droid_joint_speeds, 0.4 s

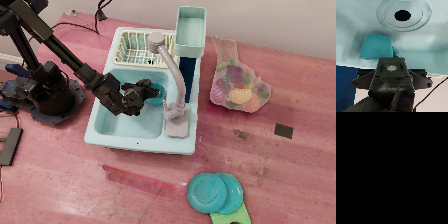R joints -13 8 40 62 68 39, 264 70 94, 11 81 -57, -99 7 -9, 4. Camera 419 -315 663, -12 48 -87, 97 24 0

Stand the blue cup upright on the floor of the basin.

[0.00, 0.00, 0.00, 0.01, 0.00, -0.01, 0.53]
